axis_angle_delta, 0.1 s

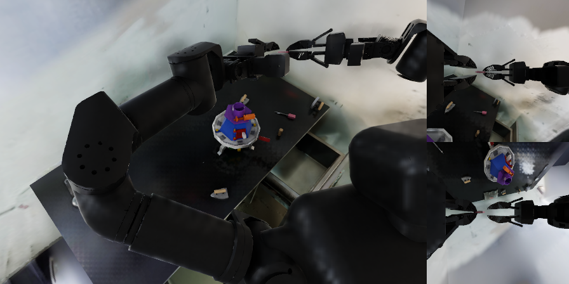R 528 -39 335, 53 79 -31, 50 1 87, 3. L 517 23 342, 54 -79 -30, -50 -1 -87, 19. Camera -29 326 767, 54 -12 -83, -21 -98 1

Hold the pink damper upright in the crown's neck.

right position: 0.0 0.0 0.0; rotation: 0.06 -0.30 0.95 0.1; gripper: 0.0
left position: 0.3 -0.5 -0.3; rotation: -0.30 0.95 0.06 0.2; gripper: 1.8
